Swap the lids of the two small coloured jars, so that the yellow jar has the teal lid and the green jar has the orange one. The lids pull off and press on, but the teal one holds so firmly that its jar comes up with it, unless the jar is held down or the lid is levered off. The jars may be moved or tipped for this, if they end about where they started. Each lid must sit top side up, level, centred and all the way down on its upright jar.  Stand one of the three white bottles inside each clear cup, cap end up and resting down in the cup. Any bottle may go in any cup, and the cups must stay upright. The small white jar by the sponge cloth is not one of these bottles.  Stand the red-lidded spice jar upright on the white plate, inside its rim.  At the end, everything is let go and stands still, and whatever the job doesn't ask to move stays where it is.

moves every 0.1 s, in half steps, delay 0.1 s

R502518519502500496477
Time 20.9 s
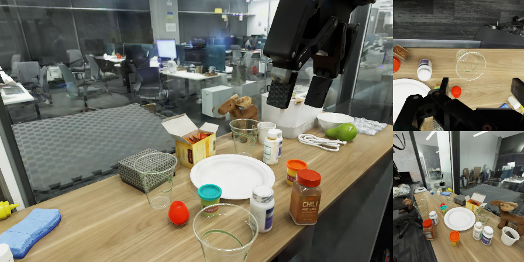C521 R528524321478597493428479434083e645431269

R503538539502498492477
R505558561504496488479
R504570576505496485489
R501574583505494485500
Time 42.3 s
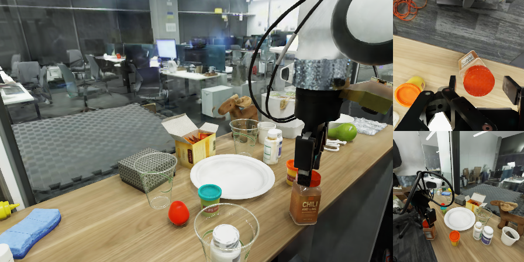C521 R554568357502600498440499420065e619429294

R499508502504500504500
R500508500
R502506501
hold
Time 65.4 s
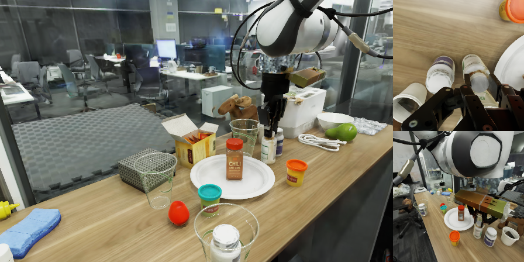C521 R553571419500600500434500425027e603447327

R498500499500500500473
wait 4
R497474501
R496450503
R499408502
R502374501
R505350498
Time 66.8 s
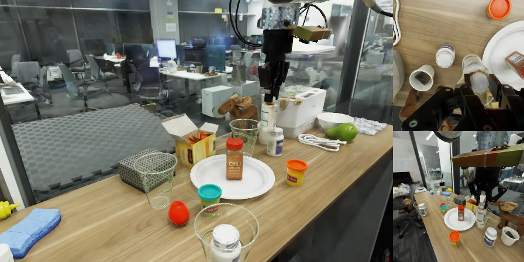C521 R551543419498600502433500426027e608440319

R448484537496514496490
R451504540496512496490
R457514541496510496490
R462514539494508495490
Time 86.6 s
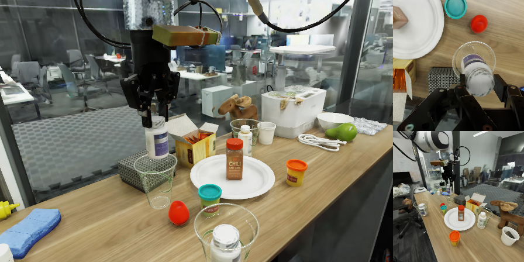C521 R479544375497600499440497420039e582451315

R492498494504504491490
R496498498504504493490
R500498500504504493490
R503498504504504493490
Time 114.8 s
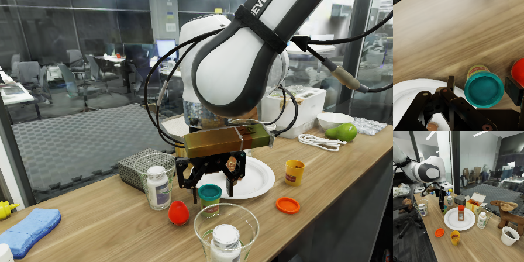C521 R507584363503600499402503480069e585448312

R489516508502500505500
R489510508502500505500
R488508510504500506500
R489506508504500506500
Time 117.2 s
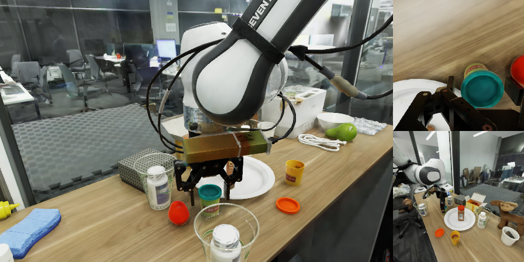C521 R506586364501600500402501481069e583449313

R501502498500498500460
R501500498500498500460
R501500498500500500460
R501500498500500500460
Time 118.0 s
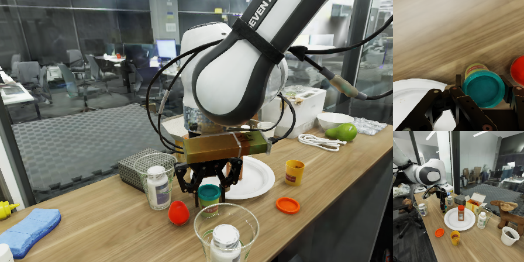C521 R505587364501600499402501480050e584449313

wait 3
R502486496498500508490
R502470496495498513490
R504460491492498525490
R509450487488500532490
R513452482487500538490
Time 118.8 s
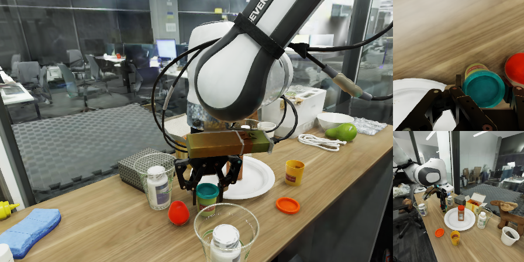C521 R504585364492600496402492480050e586448315

R519456480488500541490
R520468479490498542490
R520476479493498541490
R517488479495500542490
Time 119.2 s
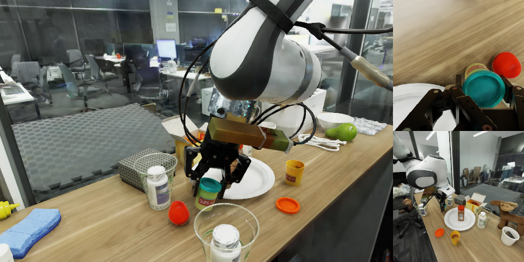C521 R504581363473596490406471482050e593445317

R514494480495500542490
R511500483498500535490
R505508489500500527490
R497512492501500521490
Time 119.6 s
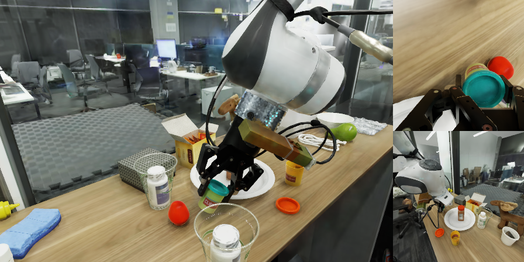C521 R506581361452587487414451484050e601444322

R491514491502500519490
R488514492502500519490
R489508495500500513490
R489504499500498509490
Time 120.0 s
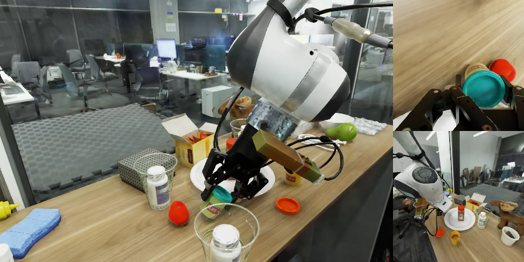C521 R507584359443581488420442484050e605447329

R487498503
R483492503
R481490502
R481490502
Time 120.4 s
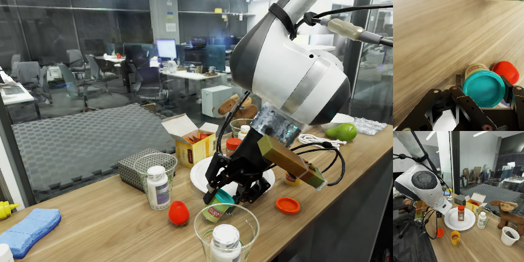C521 R508585359442580487422440483050e607449332

R485492504
R488494505
R490494506
R491496504
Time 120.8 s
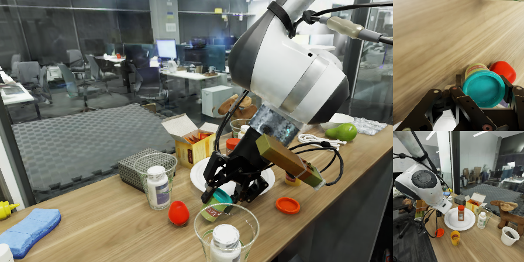C521 R507584359441580487422440483050e607449332

R492496503
R493496501
R493496501
R493496501
R493496501
R493498501
R495498502
R495498502
R496500500
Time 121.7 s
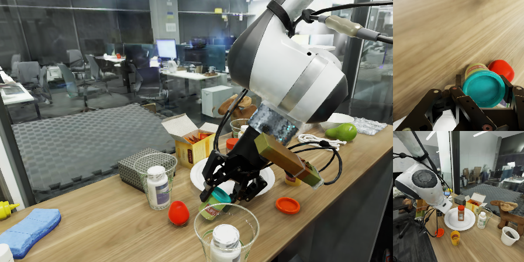C521 R506584359441580487422440483050e607449332

hold
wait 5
R503508499
R510516498
R515530496
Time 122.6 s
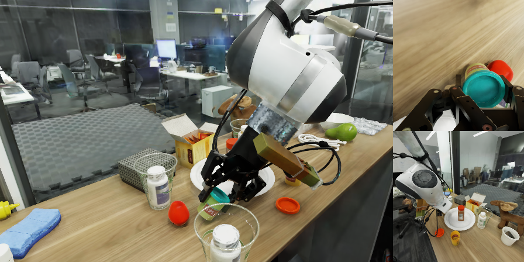C521 R506584359441580487422439483050e607449333

R521540495
R529540496
R541548498
R555548498
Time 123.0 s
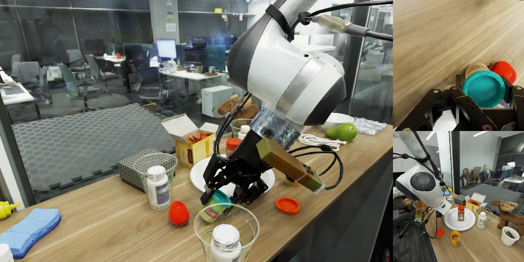C521 R507585359440579488423439483050e608450334

R569550501
R567550500497500492490
R562550497497500492490
R552544495499500484490
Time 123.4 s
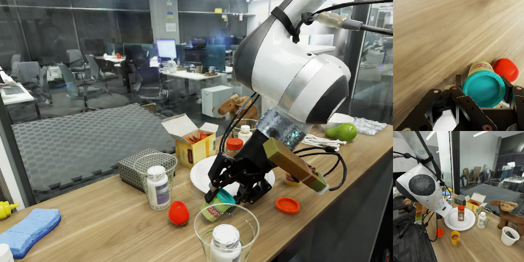C521 R509585360438578489424437483050e610451336

R547540492501498476490
R545532496504500466490
R544526497506500456490
R543522495506500452490
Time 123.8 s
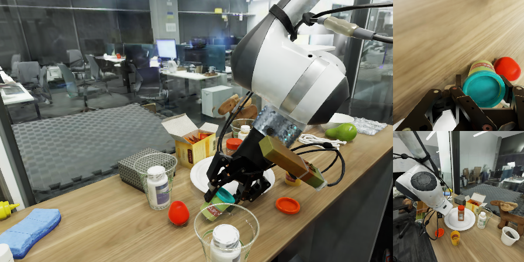C521 R509585361441580489422440483050e608450334

R544518493505502449490
R544516493505502449490
R546512494505504451490
R544510493502504452490
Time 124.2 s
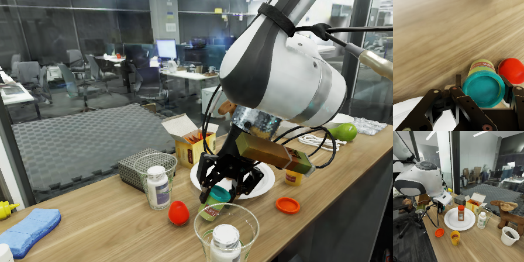C521 R507585361461592495411461478050e596445319

R541508494502504452490
R534506495502504452490
R529504496502504452490
R524502496504504453490
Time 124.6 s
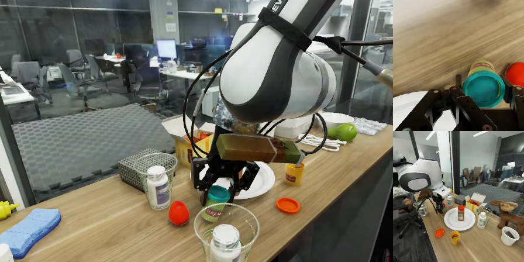C521 R508585360480598498405480477050e590444311

R520502501506504452490
R517504506506506452490
R516504508507506450490
R516506513509506451490
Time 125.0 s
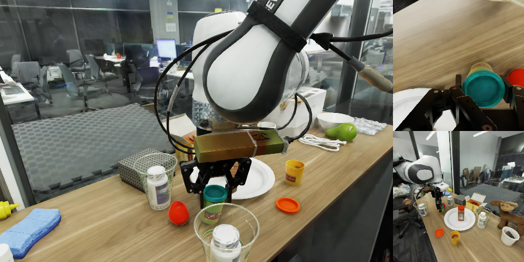C521 R508583358499600501403499477050e585445306

R517506515510504449490
R520508519508504462490
R523510521507504472490
R529510523505504480490
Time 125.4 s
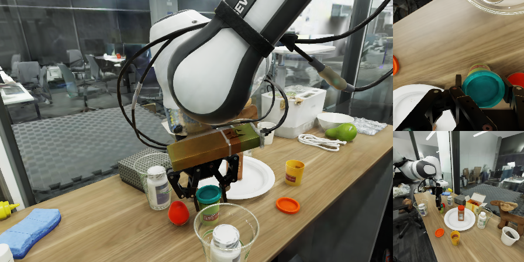C521 R506582357516599503404516478050e579449304

R534508522504504484490
R534504517505504487490
R533504514505504487490
R534504513504504488490
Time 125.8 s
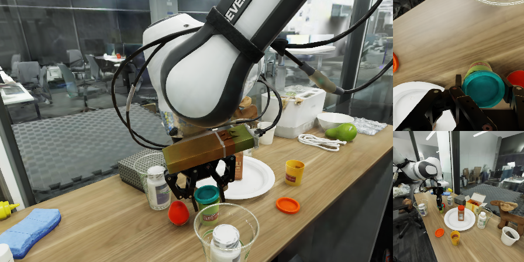C521 R505583359518598504404518478050e578450304

R534504513502504487490
R534504513502504487490
R534504513502504487490
R532504512502504487490
R533504510502504487490
R529504510503504490490
R524504510503502490490
R522502509503502490490
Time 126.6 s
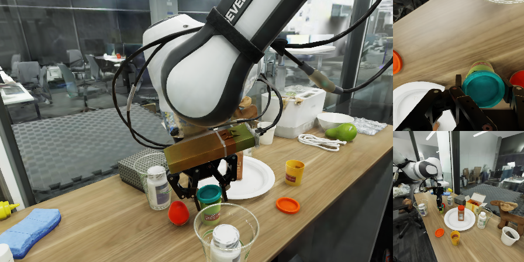C521 R507583359520598504404520479050e578450305

R522502509502502492490
R522502509502502492490
R521504508504502493490
R521504508504502493490
R521504508502502492490
R521504506502502492490
R521504506502502492490
R521504506502502492490
R521504506502502492490
R521502506502502492490
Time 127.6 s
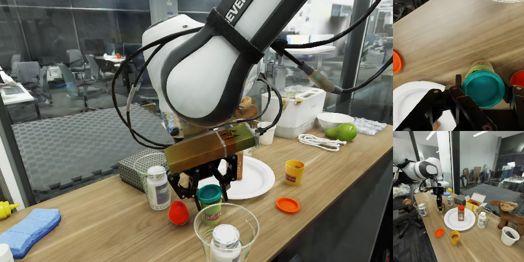C521 R507583359520598504405521479050e577451305

R517502506503502495490
R515506505
R515512505
R516516504502502496490
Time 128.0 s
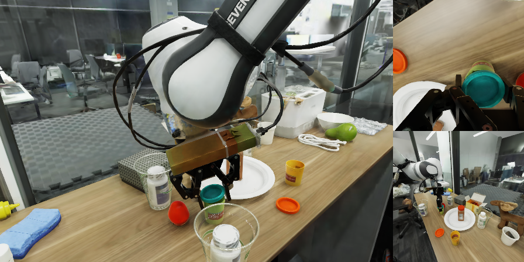C521 R509583360522597505405523479050e577451305

R519520503
R517520502
R515514501
R513510502
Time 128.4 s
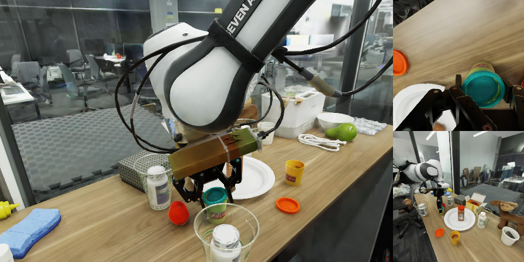C521 R510585360524597505405524480050e577451305

R513510502
R513510502
R513510502
R513510502
R513510502
R513510502
R511496501
R508482502
R503460499
R496436498
R493428501498500513490
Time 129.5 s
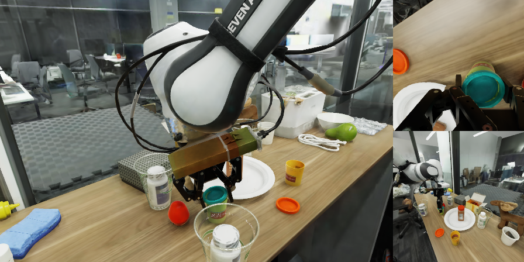C521 R510584360524597505405524480050e577451305

R492430507494500526490
R499444511490500538490
R504458513487498547490
R511472505490498538490
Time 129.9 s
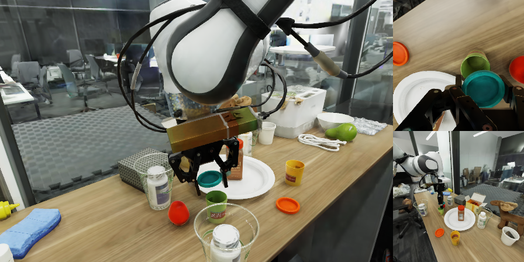C521 R507576363514599504403514481050e582447305

R512480495492498525490
R506486483495496515490
R497488479496496512490
R496490480497496510490
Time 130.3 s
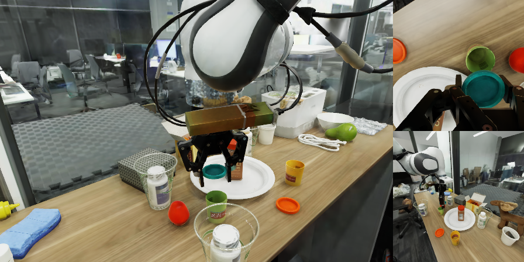C521 R509575365504600501402504481050e587444306

R498490486498498508490
R501490489498498508490
R500488491498498508490
R500488491498498508490
R500488491498498508490
R500488491498498508490
R500488491498498508490
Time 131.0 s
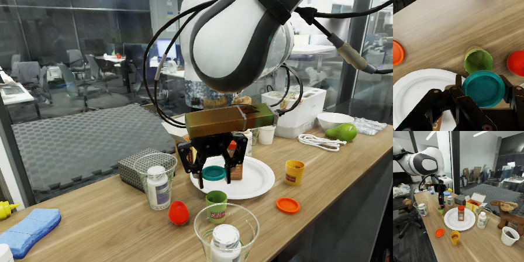C521 R508575364504600501402504480050e587444306

R502490492498498508490
R504492493
R503494495
R502498496
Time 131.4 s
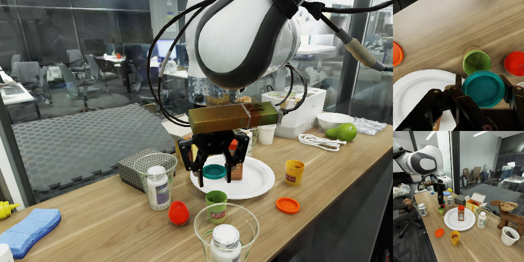C521 R508573363501600500402501479050e589443305

hold
hold
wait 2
R516492513496496498490
R537482525495492497490
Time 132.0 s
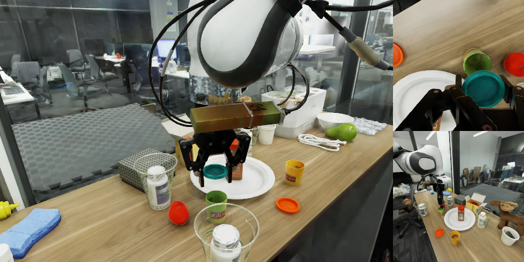C521 R509573363500600500402500479050e589442305

R561480539491488496490
R580482545487486494490
R586484543486486493490
R588488542484484492490
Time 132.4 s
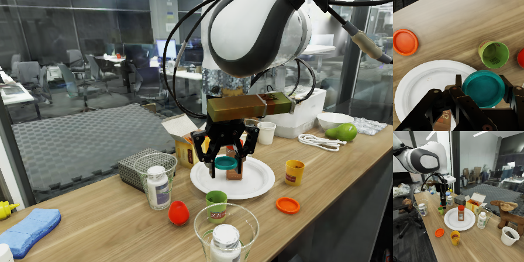C521 R516571370500600498404500474050e592441307

R588492540485484490490
R584494538485484490490
R583494540485484490490
R584494542484484492490
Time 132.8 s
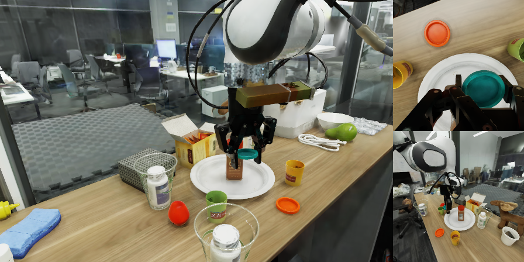C521 R529571377503600492406500466050e596440310

R581494543486484493490
R581492548486484493490
R579492548487484491490
R572490548487484491490
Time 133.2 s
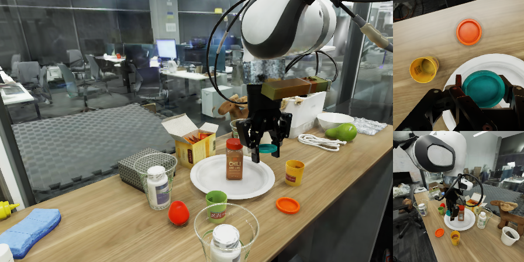C521 R542571383506599486409500458050e599440313

R551492537488488492490
R543494535490490493490
R536498531491490491490
R536502531491492491490
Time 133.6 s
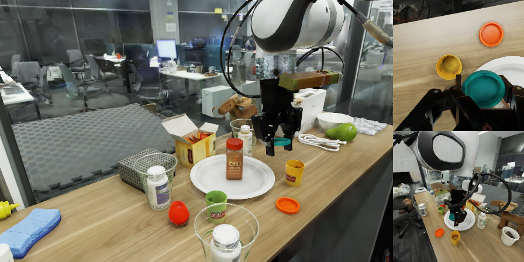C521 R550570388508598483412499453050e601440315

R534502530492492489490
R529504530494494490490
R524504528494494490490
R522504527496494491490
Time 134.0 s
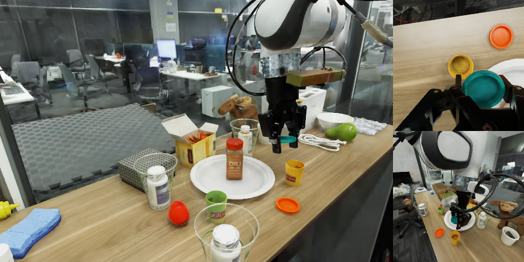C521 R554570390509598480413498450050e602441317

R523502525496494491490
R523502525496496491490
R524502523496496489490
R519502521496496489490
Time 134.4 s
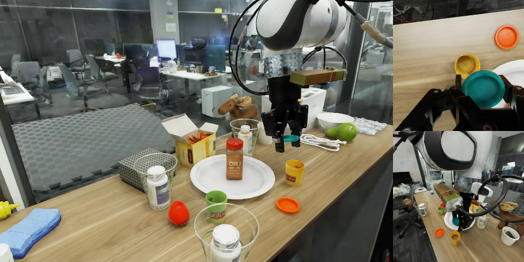C521 R557570392509597479414497448050e602441318

R513502518496498489490
R510502516496498489490
R510502516498498490490
R510502516498498490490
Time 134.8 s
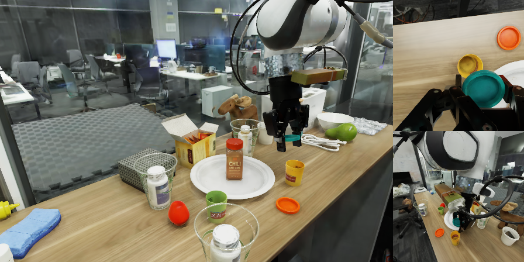C521 R557570393510597479415497448050e602442318

R510502516498498490490
R510502516498498490490
R510502516498498490490
R510502516498498490490
R510502516498498490490
R506502514497500492490
R504502511498500495490
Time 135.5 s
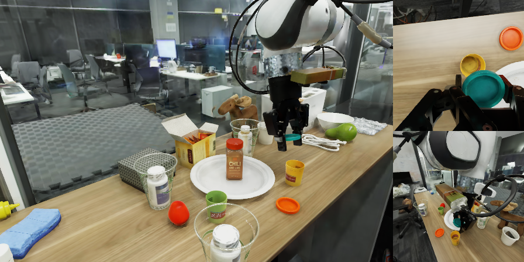C521 R558570394512597478415498447050e601442319

R500502504
hold
hold
hold
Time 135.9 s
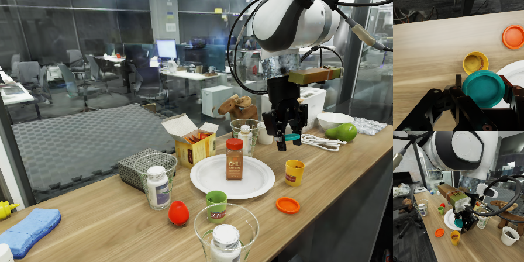C521 R559570395513597477415499447050e600443320

R497510501
R496522503
R493542505
R491558509
R488550510
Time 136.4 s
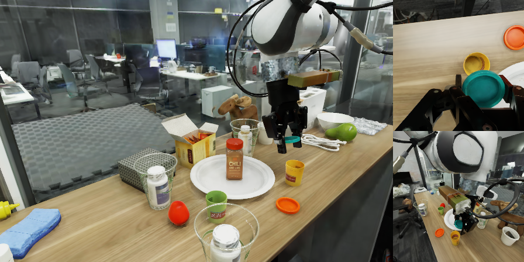C521 R559572395514596477415499447050e599444321

R488552510
R487548507504500504490
R487546504504502504490
R486534502504502504490
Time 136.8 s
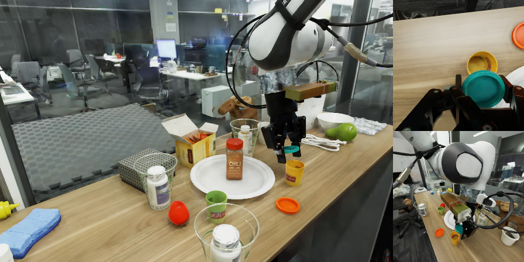C521 R560580395516596476415501447050e596448324

R489524495504502506490
R492516489504502506490
R495510484504502506490
R498510481505502507490
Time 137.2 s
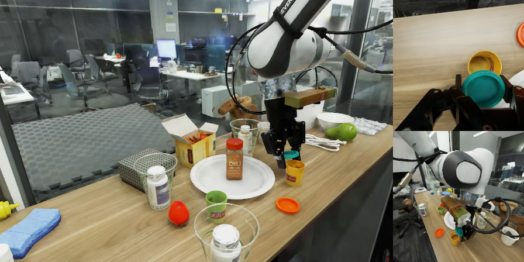C521 R560583395517596476415502447050e595449325

R501508476505502507490
R503506472505502507490
R502502474504502506490
R500498478504502506490
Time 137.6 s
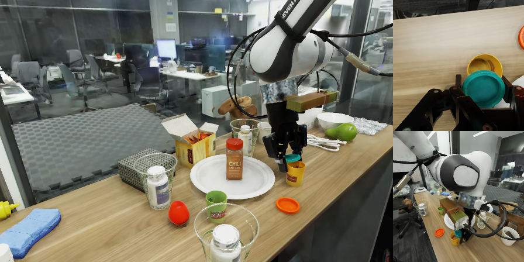C521 R561585393517596476416502446050e595449325

R497494483505502507490
R496494487505502507490
R495494488505502507490
R496494489505502507490
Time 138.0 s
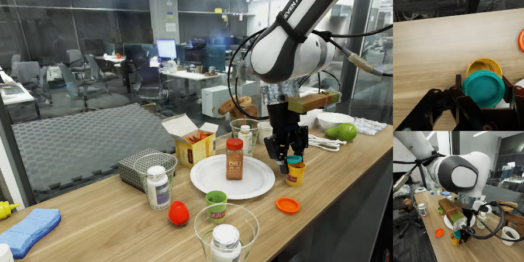C521 R561585392517596476416502446050e595448324

R496494489505502507490
R496494489504502506490
R496494489504502506490
R496496489504502506490
R496496489504502506490
R496496489504502506490
R496496489504502506490
R496494489504502506490
R496494489504502506490
R495494488502502505490
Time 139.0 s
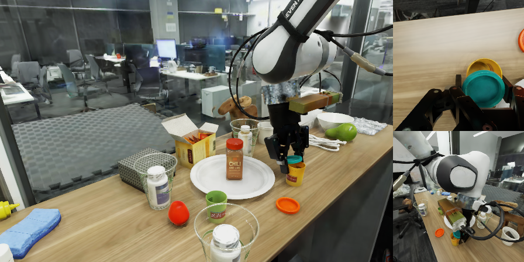C521 R561585392516596477416502446050e596448324

R494496490502502505490
R493498492
R493500492
R492500494
